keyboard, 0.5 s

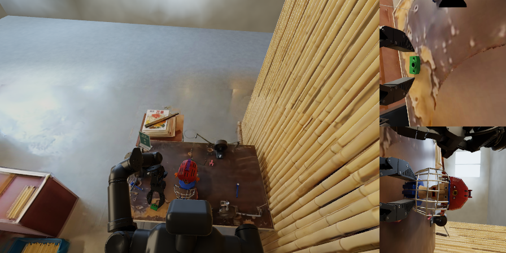R -24 1198 412, 16 9 98, 99 0 -16, 45. L -203 1231 396, -20 83 -52, 93 0 -36, 59. Camera 1261, 2 75 66, 100 -2 0

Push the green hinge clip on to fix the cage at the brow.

R> x45 L> a2 f10 s7
